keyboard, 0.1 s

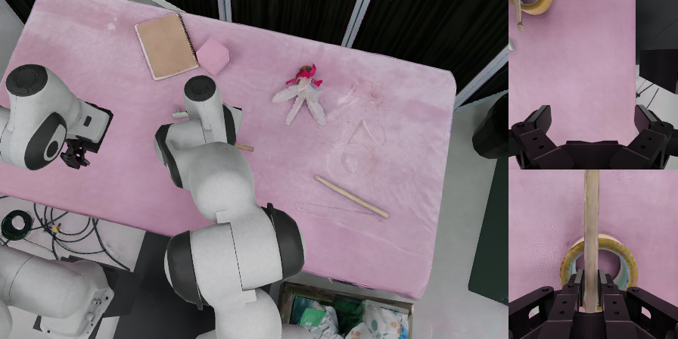R -121 1254 443, 0 100 1, -25 0 -97, 14. L -385 1054 355, 1 100 -2, -30 -1 -95, 85. Camera 1355, 0 96 27, 100 0 0

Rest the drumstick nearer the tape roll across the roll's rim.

R> a1 f1 w2 x14
